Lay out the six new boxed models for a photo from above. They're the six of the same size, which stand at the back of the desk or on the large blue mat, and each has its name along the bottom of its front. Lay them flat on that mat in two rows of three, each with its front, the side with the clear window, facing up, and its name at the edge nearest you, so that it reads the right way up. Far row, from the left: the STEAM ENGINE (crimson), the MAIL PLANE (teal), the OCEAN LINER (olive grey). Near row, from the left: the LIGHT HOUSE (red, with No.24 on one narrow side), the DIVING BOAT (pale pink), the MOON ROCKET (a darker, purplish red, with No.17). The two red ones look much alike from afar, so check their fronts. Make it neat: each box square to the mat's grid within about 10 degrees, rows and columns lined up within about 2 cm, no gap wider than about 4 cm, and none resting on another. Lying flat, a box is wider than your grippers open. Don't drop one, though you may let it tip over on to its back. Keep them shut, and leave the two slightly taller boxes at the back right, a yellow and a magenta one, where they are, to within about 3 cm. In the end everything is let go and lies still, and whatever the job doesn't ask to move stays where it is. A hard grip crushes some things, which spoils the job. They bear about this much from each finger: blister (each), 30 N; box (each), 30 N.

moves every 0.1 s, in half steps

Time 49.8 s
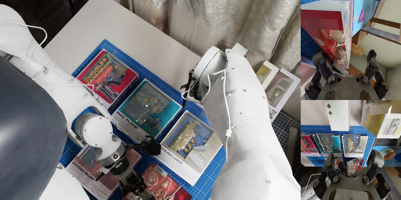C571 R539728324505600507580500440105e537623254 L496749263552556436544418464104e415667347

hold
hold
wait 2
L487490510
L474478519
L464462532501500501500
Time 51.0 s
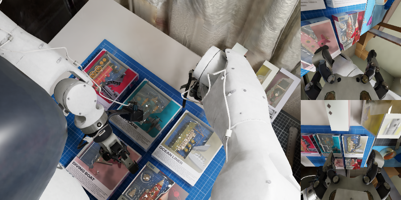C571 R539728324505600507580500440105e537623254 L483740289544574449557433453105e398650354

L477492631531494520500
L474498634532492522500
L473500635534492523500
L474500634534494523500e484470498
R494506503504504496494 L473500635532492522500e490480498
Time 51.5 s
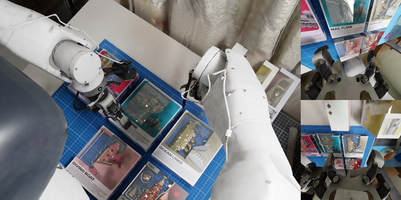C571 R539728324505600507580500440105e537623254 L475740319529592473570460441105e393639354

R489512505510510490494 L477498631529492522500
R475510500516514485487 L474500634531492523500
R466506494520516478487 L473500635532492522500
R463504494522512476487 L471500625528494520500
R466508497523508478487e501506501 L474500617524496519500e518492496
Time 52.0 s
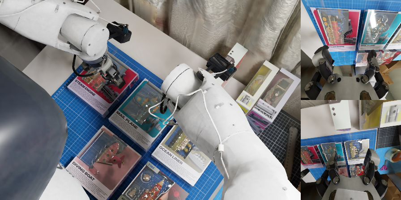C571 R535730325528593523570497428084e540624251 L467740355509600501579493439105e397631353

R472510497520506475487e490504515 L480500589517496512500e510500499
R480510497517504469487 L486500561507496504500
R479512501519504468487 L493502530
R475514500517504466491e450514557 L500500514
R476520501520500461495e428512573
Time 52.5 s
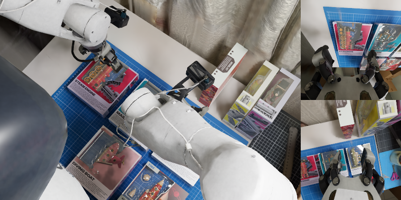C571 R531731326552577536564493423064e535628259 L465740365506600507580499440105e398631353

R489520505525496454500
R499540504532488461500
R510552510540480467500
R532562510533476479500e484576524
R542566518526470492500e497564508
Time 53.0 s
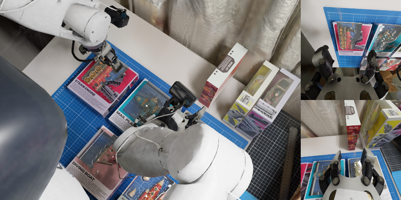C571 R533739331565541564571497430063e524643271 L465741366506600507580500440105e398631353

R545550520514480495500
R535546513503492497500
R515522513
R506508503
hold
